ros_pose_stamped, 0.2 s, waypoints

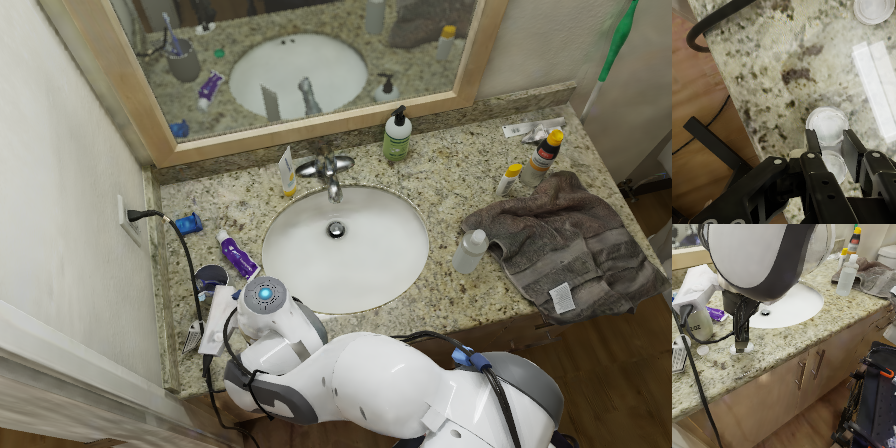R 527 118 49, 13 12 -98, 65 -76 -1, 23. Camera 201 171 1172, 35 -29 -89, -65 -76 0
pose: {position: {x: 0.5273, y: 0.1184, z: 0.0488}, orientation: {x: -0.935, y: -0.345, z: -0.081, w: 0.036}}
gripper: {position: 0.0232}

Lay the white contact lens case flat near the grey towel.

pose: {position: {x: 0.4979, y: 0.0405, z: 0.0649}, orientation: {x: -0.929, y: -0.356, z: -0.090, w: 0.037}}
gripper: {position: 0.0017}
